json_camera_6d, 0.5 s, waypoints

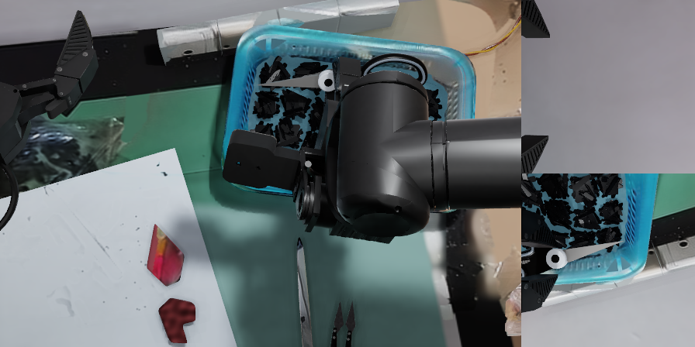R 97 -110 938, 5 -54 84, 17 -83 -54, 33. L -226 -175 758, 19 -86 46, 98 20 -3, 108. Camera 974, 0 -23 -97
{"right": {"position": [0.097, -0.110, 0.938], "rotation": [-0.984, -0.171, -0.048, 0.170, -0.826, -0.537], "gripper": 0.033}, "left": {"position": [-0.226, -0.175, 0.758], "rotation": [0.066, -0.459, -0.886, 0.979, 0.203, -0.032], "gripper": 0.108}}

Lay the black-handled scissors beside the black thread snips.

{"right": {"position": [0.092, -0.112, 0.927], "rotation": [-0.977, -0.128, -0.172, 0.211, -0.709, -0.673], "gripper": 0.000}, "left": {"position": [-0.226, -0.175, 0.758], "rotation": [0.066, -0.459, -0.886, 0.979, 0.203, -0.032], "gripper": 0.108}}
